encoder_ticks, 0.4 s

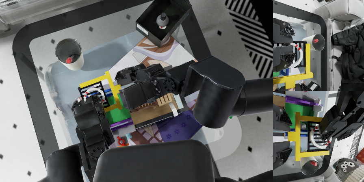R joints -34 -47 60 -145 5 66 42, 342 -17 247, 27 52 -81, 94 2 34, 22. L joints -19 47 -67 -143 71 16 90, 333 91 257, 76 4 -64, 3 -100 -2, 7. Camera 130 16 1174, 20 -7 -98, -33 -94 0
1658,1515,2736,402,2105,2804,2520,22,1831,2577,1291,420,2855,2228,3072,7

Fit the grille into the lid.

1658,1515,2736,402,2105,2804,2520,0,1896,2519,1361,429,2834,2299,3069,0
